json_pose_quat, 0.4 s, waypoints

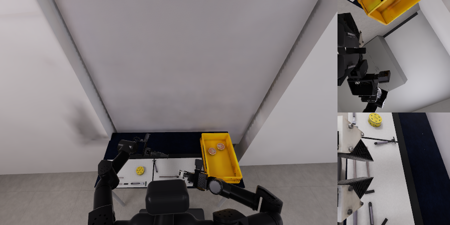R 432 -102 197, 50 36 -79, 2 -92 -40, 37. L 491 20 352, -20 -98 -9, -52 3 86, 10. Camera -55 -47 1398, 69 4 -73, 2 -100 -4
{"right": {"position": [0.432, -0.102, 0.197], "rotation": [0.201, -0.944, 0.042, -0.258], "gripper": 0.037}, "left": {"position": [0.491, 0.020, 0.352], "rotation": [0.666, 0.687, -0.267, 0.113], "gripper": 0.010}}

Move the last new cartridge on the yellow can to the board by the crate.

{"right": {"position": [0.444, -0.083, 0.243], "rotation": [0.224, -0.907, -0.172, -0.312], "gripper": 0.040}, "left": {"rotation": [0.667, 0.686, -0.267, 0.113], "gripper": 0.000}}
